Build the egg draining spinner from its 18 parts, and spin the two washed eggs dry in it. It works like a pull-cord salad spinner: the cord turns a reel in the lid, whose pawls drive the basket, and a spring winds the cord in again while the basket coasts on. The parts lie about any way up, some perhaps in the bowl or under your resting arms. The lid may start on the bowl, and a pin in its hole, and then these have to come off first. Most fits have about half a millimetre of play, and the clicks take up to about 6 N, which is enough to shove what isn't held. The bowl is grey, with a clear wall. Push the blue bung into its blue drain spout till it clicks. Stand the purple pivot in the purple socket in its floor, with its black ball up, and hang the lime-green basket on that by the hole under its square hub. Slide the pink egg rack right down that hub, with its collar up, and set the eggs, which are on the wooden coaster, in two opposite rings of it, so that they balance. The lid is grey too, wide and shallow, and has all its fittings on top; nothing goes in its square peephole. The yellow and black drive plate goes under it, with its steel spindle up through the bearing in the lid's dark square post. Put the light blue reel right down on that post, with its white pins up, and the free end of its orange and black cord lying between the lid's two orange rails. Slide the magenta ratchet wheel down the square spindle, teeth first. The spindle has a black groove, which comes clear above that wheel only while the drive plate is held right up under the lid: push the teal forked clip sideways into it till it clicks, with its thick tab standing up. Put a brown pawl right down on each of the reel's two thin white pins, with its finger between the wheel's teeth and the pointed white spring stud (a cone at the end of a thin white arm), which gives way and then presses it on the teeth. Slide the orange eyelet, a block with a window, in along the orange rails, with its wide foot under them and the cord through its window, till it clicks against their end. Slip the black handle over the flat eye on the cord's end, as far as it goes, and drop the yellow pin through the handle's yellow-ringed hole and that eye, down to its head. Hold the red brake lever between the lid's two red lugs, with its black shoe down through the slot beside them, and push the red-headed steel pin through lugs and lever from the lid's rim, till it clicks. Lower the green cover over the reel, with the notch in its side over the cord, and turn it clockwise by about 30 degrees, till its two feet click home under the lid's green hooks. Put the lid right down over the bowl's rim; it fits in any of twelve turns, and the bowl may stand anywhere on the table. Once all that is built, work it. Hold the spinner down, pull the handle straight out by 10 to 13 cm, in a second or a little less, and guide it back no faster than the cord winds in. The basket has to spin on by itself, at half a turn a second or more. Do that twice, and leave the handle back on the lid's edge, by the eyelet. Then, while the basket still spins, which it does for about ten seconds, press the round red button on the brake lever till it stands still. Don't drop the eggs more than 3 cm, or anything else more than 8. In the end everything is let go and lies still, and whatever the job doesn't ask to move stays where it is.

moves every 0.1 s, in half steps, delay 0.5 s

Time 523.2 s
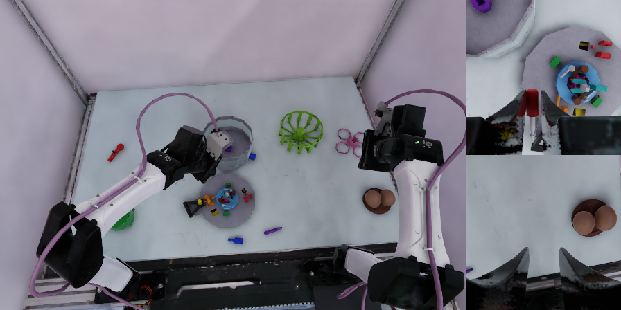C560 R588677344509586550599499483028 L482699351552575541561501421012

L596494456503544486490
L589498463503538486490
L597504468503534484490
L602506476505528482490
